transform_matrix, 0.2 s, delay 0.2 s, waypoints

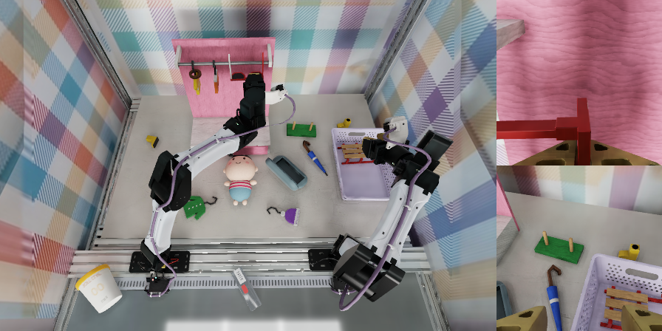R 294 -376 310, 87 23 -43, 25 -97 0, 39. L 518 -22 353, 100 1 4, 4 -3 -100, 4. Camera -161 1 954, 50 0 -87, -1 -100 -1
right matrix: 0.416 0.254 0.873 0.294 0.110 -0.967 0.229 -0.376 0.903 0.001 -0.430 0.310; gripper: 0.039
left matrix: 0.011 0.040 0.999 0.518 -0.999 -0.030 0.012 -0.022 0.030 -0.999 0.039 0.353; gripper: 0.004

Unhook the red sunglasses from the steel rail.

right matrix: 0.416 0.250 0.875 0.293 0.108 -0.968 0.225 -0.376 0.903 0.001 -0.429 0.310
left matrix: 0.001 0.065 0.998 0.513 -0.999 -0.049 0.004 -0.022 0.049 -0.997 0.065 0.370; gripper: 0.000
